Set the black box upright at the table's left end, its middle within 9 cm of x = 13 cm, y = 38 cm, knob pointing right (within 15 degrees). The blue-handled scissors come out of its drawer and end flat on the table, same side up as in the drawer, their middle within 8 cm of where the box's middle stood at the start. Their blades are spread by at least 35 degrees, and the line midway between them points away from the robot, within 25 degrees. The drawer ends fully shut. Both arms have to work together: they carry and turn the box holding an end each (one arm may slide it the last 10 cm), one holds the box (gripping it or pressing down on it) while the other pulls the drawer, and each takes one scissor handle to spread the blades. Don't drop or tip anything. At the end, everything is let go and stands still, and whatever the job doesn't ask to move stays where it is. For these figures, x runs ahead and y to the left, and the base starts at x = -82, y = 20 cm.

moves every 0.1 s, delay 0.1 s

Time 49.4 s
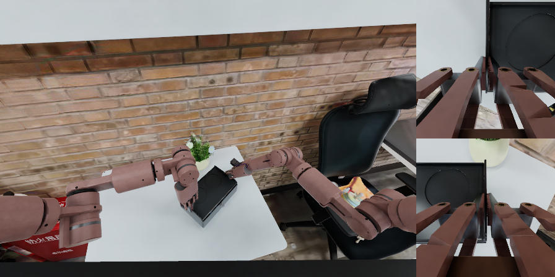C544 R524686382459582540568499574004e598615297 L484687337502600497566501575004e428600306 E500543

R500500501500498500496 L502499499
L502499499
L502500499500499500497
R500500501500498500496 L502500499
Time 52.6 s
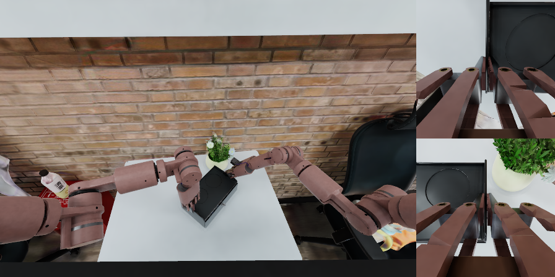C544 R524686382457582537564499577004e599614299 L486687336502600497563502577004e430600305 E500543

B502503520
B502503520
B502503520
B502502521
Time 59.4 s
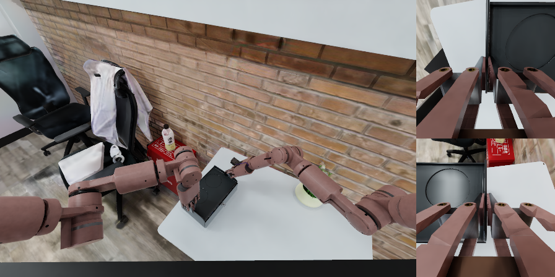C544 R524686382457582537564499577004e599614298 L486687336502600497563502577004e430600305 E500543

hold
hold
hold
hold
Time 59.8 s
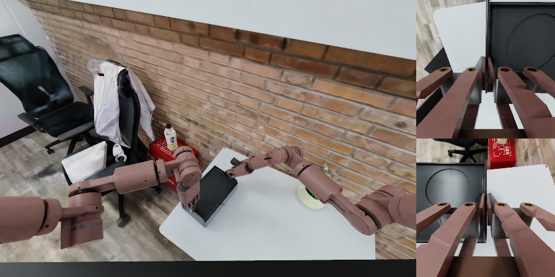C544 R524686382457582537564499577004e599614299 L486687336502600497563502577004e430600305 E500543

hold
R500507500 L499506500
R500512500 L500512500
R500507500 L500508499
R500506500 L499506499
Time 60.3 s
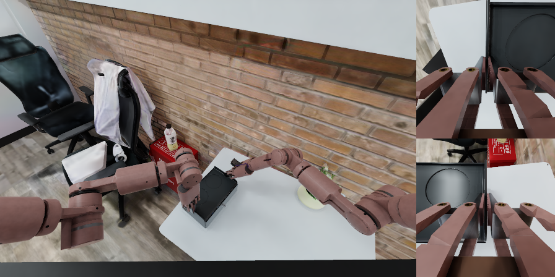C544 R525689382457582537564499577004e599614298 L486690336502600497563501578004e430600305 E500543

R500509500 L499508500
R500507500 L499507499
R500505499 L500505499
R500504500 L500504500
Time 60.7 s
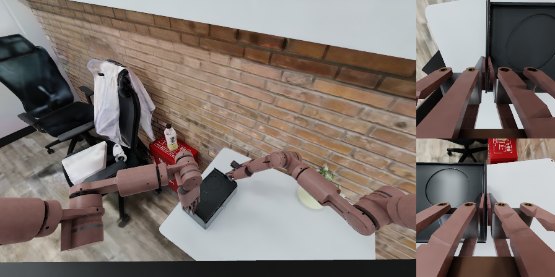C544 R524691382457582537564499577004e598614298 L486693337502600497563501578004e431600304 E500543

R500503500 L500503500
hold
hold
R500500500500500500522
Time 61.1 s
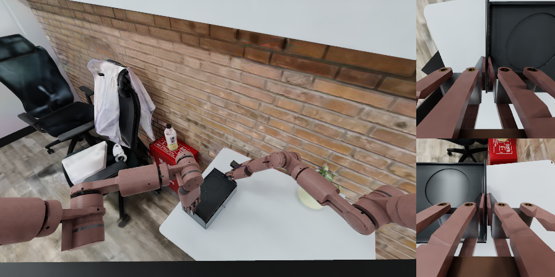C544 R524692383457582538564498577004e598613299 L486693337502600497563501578004e431600304 E500543

R501500500500500500522
R500500500500500500517
hold
hold
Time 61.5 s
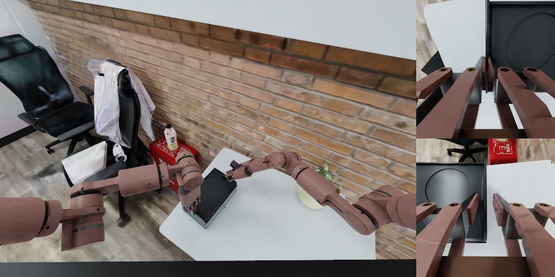C544 R524692383457582538564498577024e598614298 L486693337502600497563501578004e431600304 E500543

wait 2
R503495498
R506490496
R506489495
R504494497
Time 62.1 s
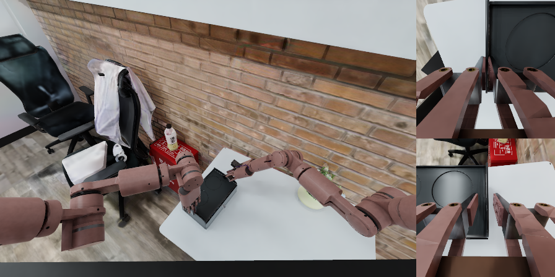C544 R525689382456582538564499577024e599614297 L486693337502600497563501578004e431600304 E500543

R504494495
R505492492
R505494493
R503497490
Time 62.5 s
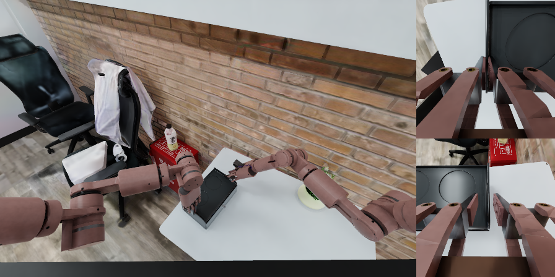C544 R527685379456582538564499577024e603616295 L486693337502600497563501578004e431600304 E500543

R502500487
R502501487
R501501487500500500507
R501502487500500500506
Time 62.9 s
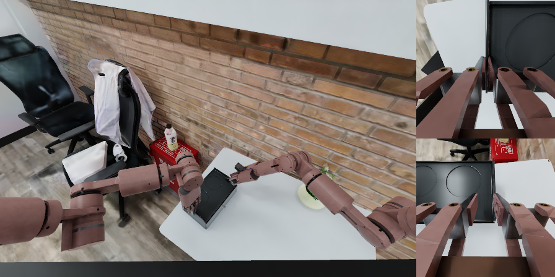C544 R527685373456582538564499577027e606618291 L487693337502600497563501578004e431600304 E500543

R501503486
R501502491
R501501491
R501502488
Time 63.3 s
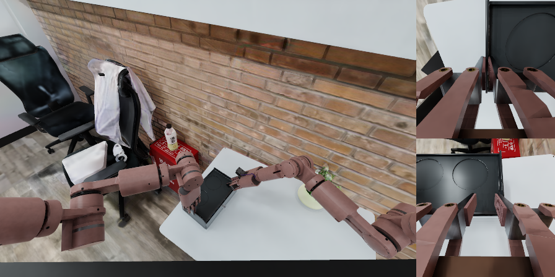C544 R528686368456581538564499577029e608620288 L487693337502600497563501578004e431600304 E500543

R501503486
R500501491
R501501491500500500506
R501502488500500500506
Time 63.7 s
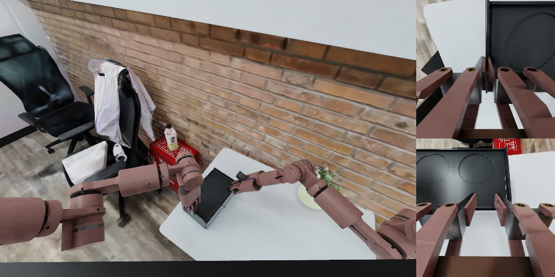C544 R528687364456582538564499577030e609622285 L487693337502600497563501578004e431600304 E500543

R501503486
R501501491
R500502491
R500502488
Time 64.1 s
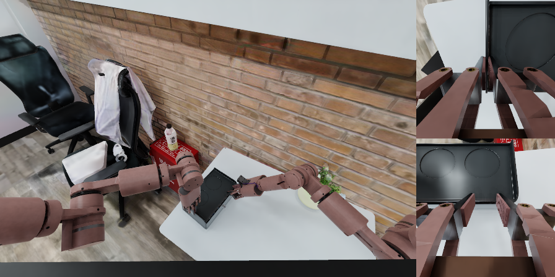C544 R529687359456582538564499577034e611623281 L487693337502600497563501578004e431600304 E500543

R501502486
R500502492
R500503492500500500507
R499504488500500500507
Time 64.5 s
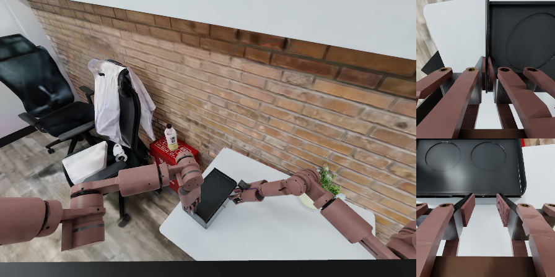C544 R529688354456582538564499577037e612624277 L487693337502600497563501578004e431600304 E500543

R499505488
R498506490
R497507491
R497507491
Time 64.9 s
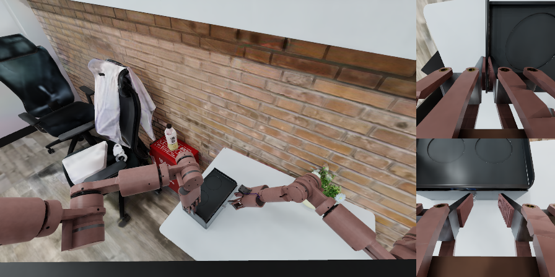C544 R529691350457582538564498577040e613625274 L487693337502600497563501578004e431600304 E500543

R498506494
R498506496
R497506496
R497506496
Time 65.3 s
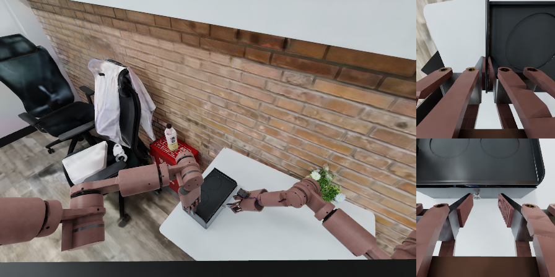C544 R528693348456582538564498577040e612626272 L487693337502600497563501578004e431600304 E500543

R498505496
R498505496
R498505497
R499503498
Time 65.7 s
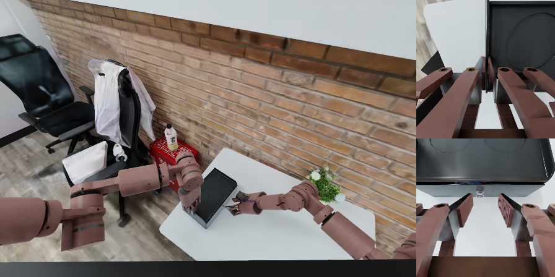C544 R527696347456582538564499577040e612626271 L487693337502600497563501578004e431600304 E500543

R499503498
R498503498
R498503498
R499503499
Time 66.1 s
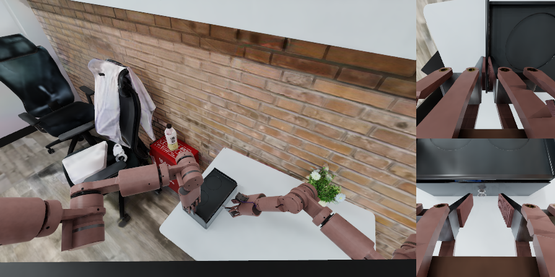C544 R526697346456582538564499577040e611626270 L487693337502600497563501578004e431600304 E500543

R499503499
R499502498
R499502498
R499502499
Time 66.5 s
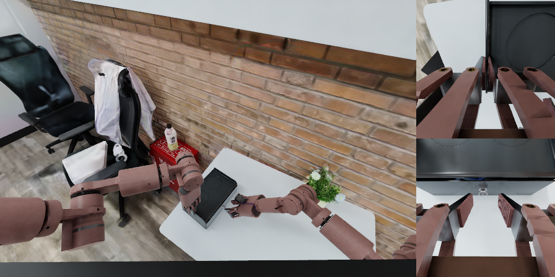C544 R526698345456582538564499577040e611626270 L487693337502600497563501578004e431600304 E500543

R499502499
R499502499
R499502499
R499502499
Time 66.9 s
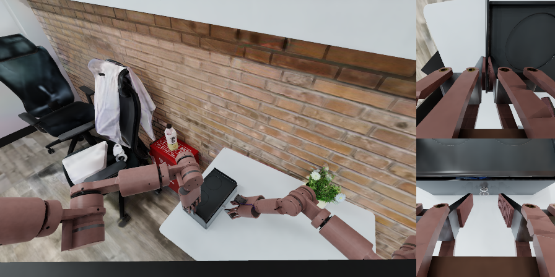C544 R525699345456582538564499577040e610626269 L487693337502600497563501578004e431600304 E500543

R499502499
R499502498
R499502498
R499502499
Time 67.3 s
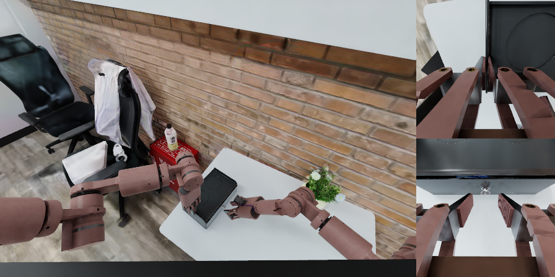C544 R525699344456582538564499577040e610626269 L487693337502600497563501578004e431600304 E500543

hold
hold
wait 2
R498504502
R496507504
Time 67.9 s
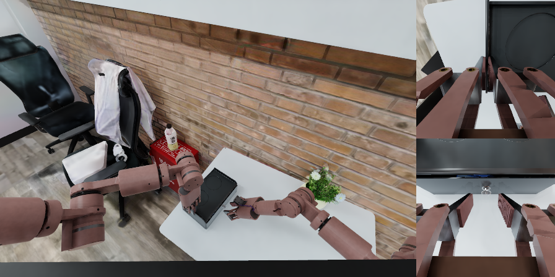C544 R525700344456582538564499577040e610626269 L487693337502600497563501578004e431600304 E500543

R496508504500500500494
R496508504500499500494
R496508504500499500493
R496507504
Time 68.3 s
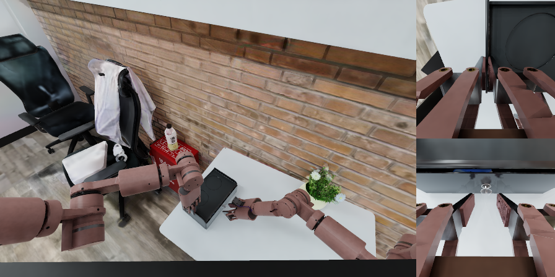C544 R524705346457582537564498577035e608626270 L487693337502600497563501578004e431600304 E500543

R497504502
hold
R500500500500500500467
R500500500500500500467
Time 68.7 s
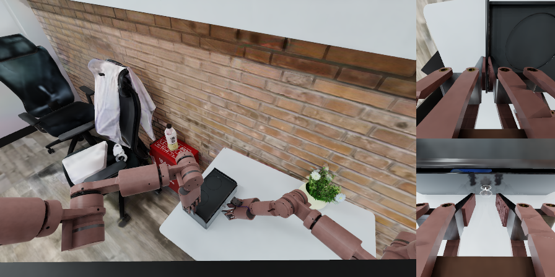C544 R523706346457582537564498577019e607626271 L487693337502600497563501578004e431600304 E500543

R500500500500500500481
R500500500500500500482
R500500500500500500482
R500500500500500500482
R505500496
R509500492
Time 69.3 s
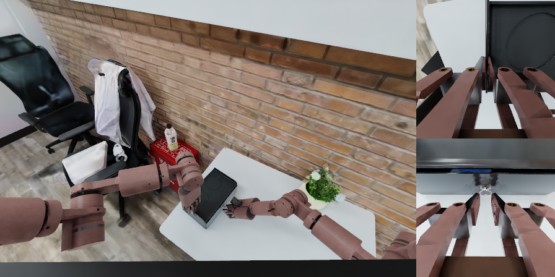C544 R523706346457582537564498577018e607626271 L487693337502600497563501578004e431600304 E500543

R510500491
R507500495
R507500495
R510500492
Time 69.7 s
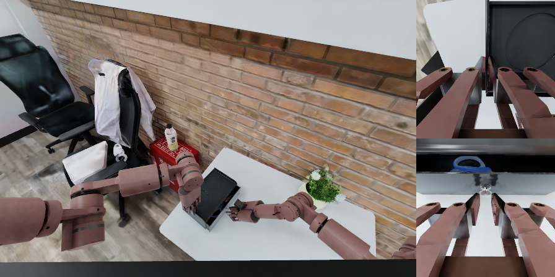C544 R527706343457582537564498577018e611626269 L487693337502600497563501578004e431600304 E500543

R511500491
R507501494
R507501494
R509500492
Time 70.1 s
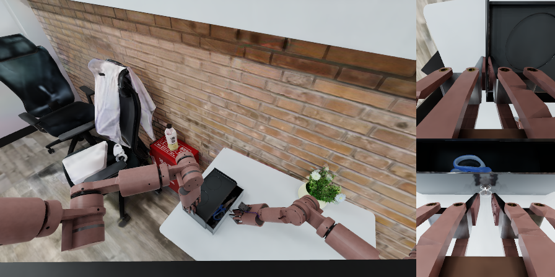C544 R531706340457582537564498577018e615627266 L487693337502600497563501578004e431600304 E500543

R510500492
R507500495
R507500494
R509500493
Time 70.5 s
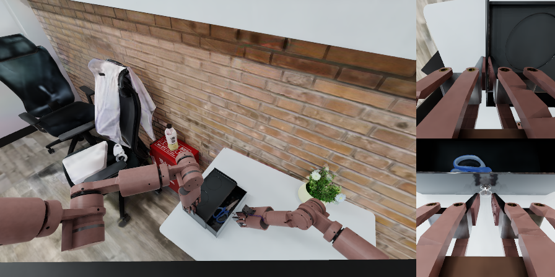C544 R534706337457582537564499577018e619626263 L487693337502600497563501577004e431600304 E500543

R509500493
R508501494
R507500495
R506500495
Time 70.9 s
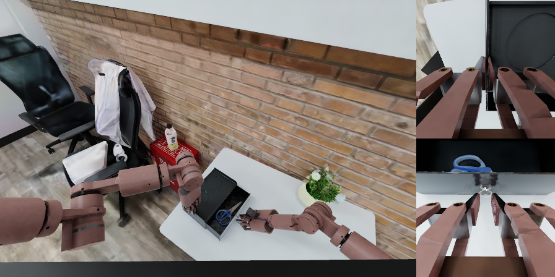C544 R538706334457582537564499577018e622626261 L487693337502600497563501577004e431600304 E500543

R506500495
R505500495
R504500496
R504500497
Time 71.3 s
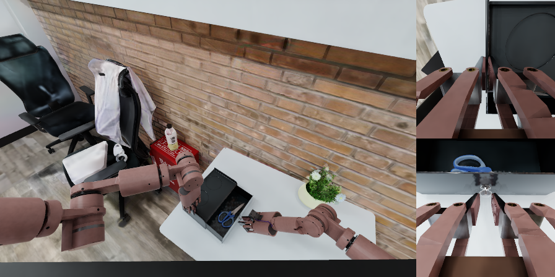C544 R540706333457582537564499577018e625626259 L487693337502600497563501577004e431600304 E500543

R504500498
R503500498
R503500497
R503500497
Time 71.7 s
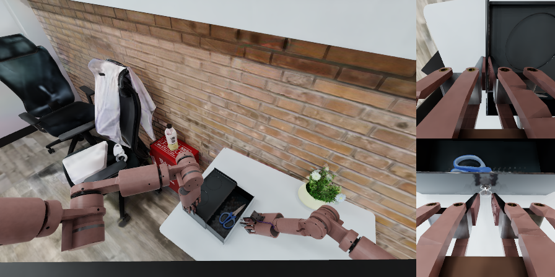C544 R541706331457582537564499577018e626626258 L487693337502600497563501577004e431600304 E500543

R503500498
R502500499
R502500498
R502499498
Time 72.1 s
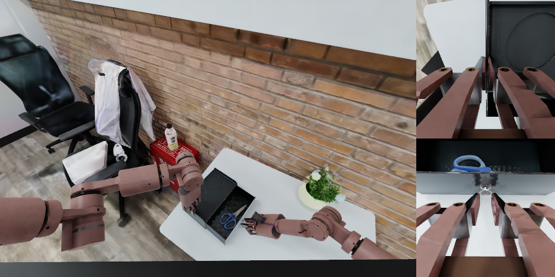C544 R542706331457582537564499577018e627625257 L487693337502600497563501577004e431600304 E500543

R502499499
R502500499
R502500498
R502500498
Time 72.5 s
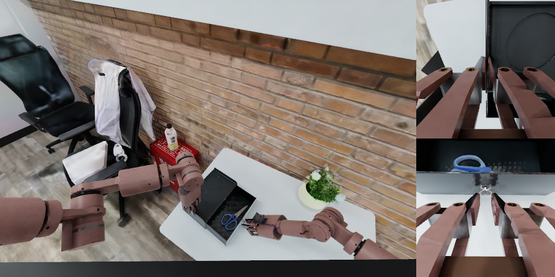C544 R543706330457582537564499577018e628625257 L487693337502600497563501577004e431600304 E500543

hold
R501500499
R502500498
R502500499
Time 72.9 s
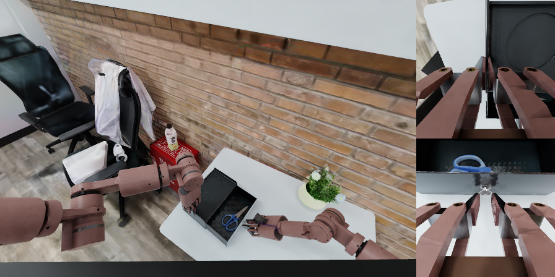C544 R544706329457582537564499577018e629625256 L487693337502600497563501577004e431600304 E500543

R502500499
hold
hold
hold
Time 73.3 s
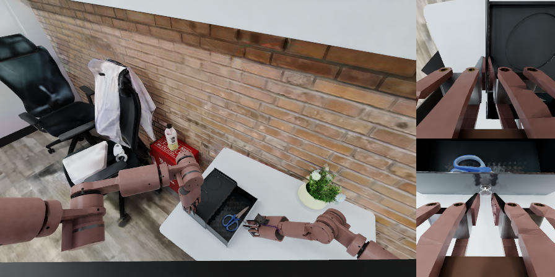C544 R544706329457582537564499577018e630625256 L487693337502600497563501577004e431600304 E500543

hold
R500500500500500500518 L499500500500500500521
R500500500500500500518 L500500500500500500521
R500499500500500500515 L500500500500500500516
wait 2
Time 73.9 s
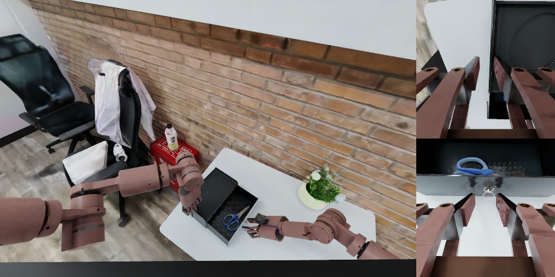C544 R544705329456582538563498577034e630625256 L487693336502600497563501578023e431600304 E500543

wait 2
R500494500500496499500
R501489499500493497500
R502487500500492496500
R501490500500494497500
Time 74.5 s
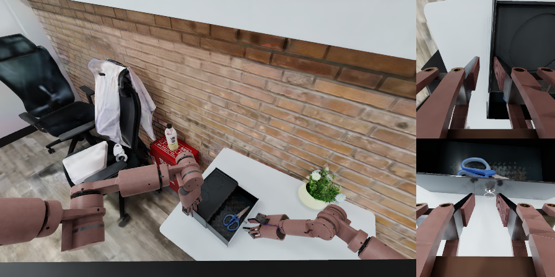C544 R544702327456584533557497582034e632624260 L487693336502600497563501578023e431600304 E500543

R501490501501495497500 L500498500
R500487499500493496500 L500496500
R500486499500492496500 L500495500
R501490501501495498500 L500496500
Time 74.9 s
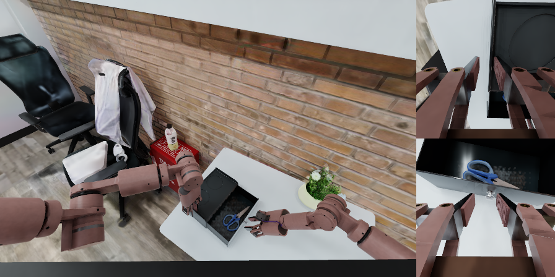C544 R545697327458586529548494588034e633623266 L487692336502600497563501578023e431600304 E500543

R498492501500492496500 L500495500
R496491500499487493500 L500492500
R493492503500485493506 L500491500
R492497502500484492506 L500492501
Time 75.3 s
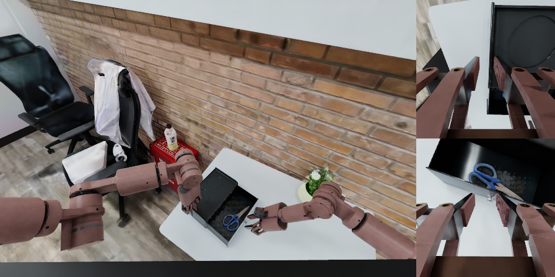C544 R544694327461590521531491595036e631621275 L486689336502600497563501578023e430600305 E500543

R490498503500485492507 L500492501
R489498504500485493500 L501491500
R489499504500484493506 L501495500
R489499503500485492500
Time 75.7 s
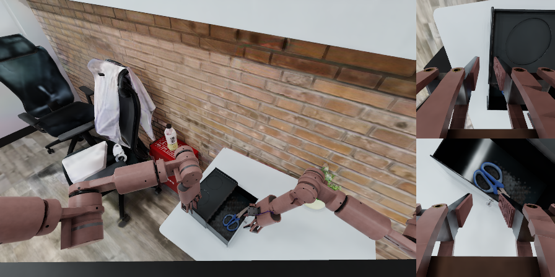C544 R540694328469594513505488599043e623618287 L487686336502600497563501578023e430600305 E500543

R489499503500485492506
R489499503500485493500
R493498502500492496500
R494499502500493497500
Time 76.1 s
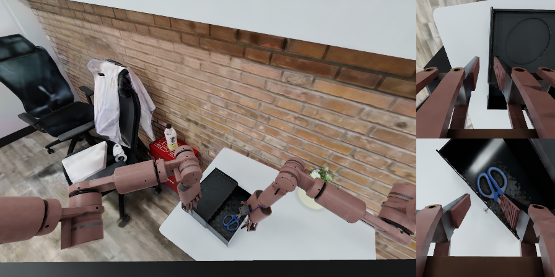C544 R536694329476597507485489598048e613615295 L487686336502600497563501578023e430600305 E500543

R494500501500489495500
R493499501500490495500
R493499502500491496507
R494499502500492496507
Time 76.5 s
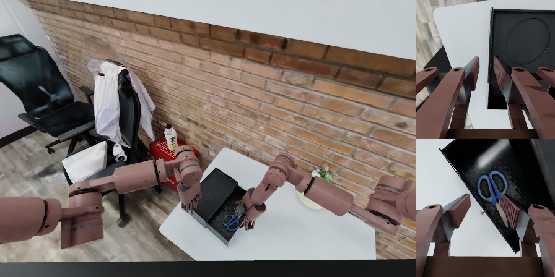C544 R534694329483598504469491595050e607613299 L487686336502600497563501578023e430600305 E500543

R495499501500492496500
R495499501500493497500
R495500501500494497500
R496500501500494497500
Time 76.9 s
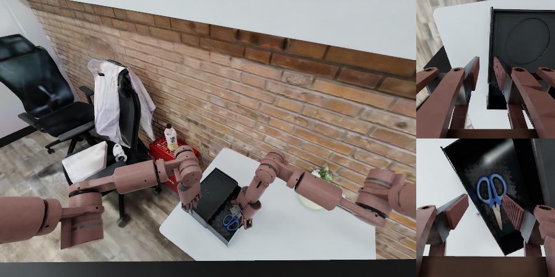C544 R532695329488599502459493591054e601610302 L487686336502600497563501578023e430600305 E500543

R496499501500495497500
R497500501500495497500
R497500500500496498500
R497499500500496498500
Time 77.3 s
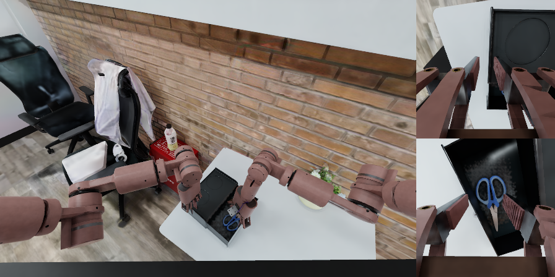C544 R531695329492600502453495588054e597609303 L487686336502600497563501578023e430600305 E500543

R498499501500497498500
R498500501500497499507
R497500500500496499507
R497500500500497498505
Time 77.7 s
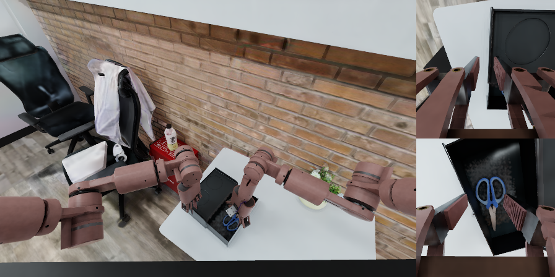C544 R530694330495600501447496585060e594607304 L487686336502600497563501578023e430600305 E500543

R497500501500497498500
R497499501500496498500
R498499500500496498500
R498500500500496498500
